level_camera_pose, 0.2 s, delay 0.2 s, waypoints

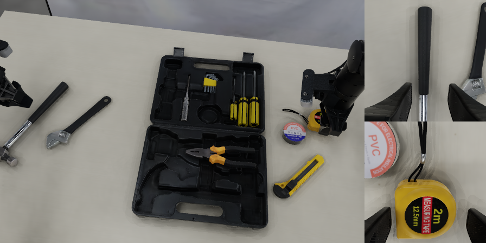R 338 688 444, 1 100 7, 26 -7 96, 73. L -364 630 457, 35 92 20, 84 -21 -50, 37. Camera 715, 0 85 53, 100 0 0
R584672361501600507526493596073 L409658364535592520584479450037

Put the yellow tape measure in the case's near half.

R584674361500600506527494596064 L406649364533591523584482449038
